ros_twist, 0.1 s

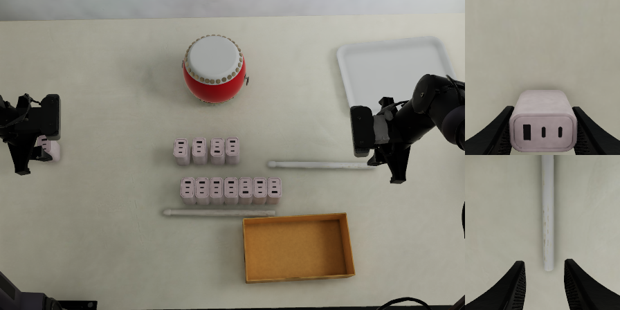R 347 -267 92, 0 16 -99, 100 4 0, 29. L 350 408 43, 5 -16 -99, -98 -19 -2, 43. Camera 17 -13 858, 38 3 -93, 5 -100 -1

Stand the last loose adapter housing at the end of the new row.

right_twist: {linear: {x: 0.000, y: 0.000, z: 0.000}, angular: {x: 0.00, y: 0.00, z: 0.00}}
right_gripper: {position: 0.030}
left_twist: {linear: {x: -0.010, y: -0.018, z: 0.213}, angular: {x: -0.03, y: 0.03, z: -0.02}}
left_gripper: {position: 0.033}
